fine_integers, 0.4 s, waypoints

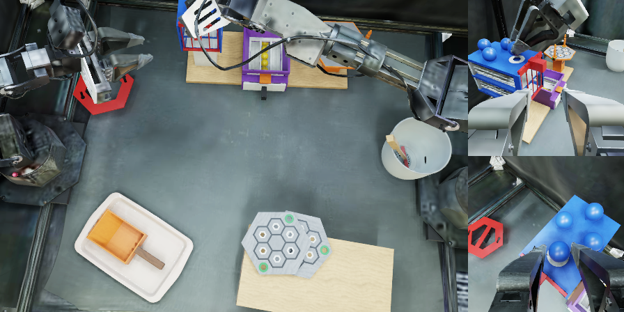R 263 128 264, 54 55 -64, 72 -70 0, 25. L 151 214 270, 49 -83 -27, -86 -51 0, 29. Camera -225 24 916, 29 2 -96, 10 -99 1
26317,12785,26398,-23778,-10078,-11131,2505,15106,21362,27009,18356,-10507,13912,2922

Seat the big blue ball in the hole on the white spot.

26356,12765,25383,-23759,-10108,-11189,1812,15110,21363,27020,18350,-10503,13905,2985
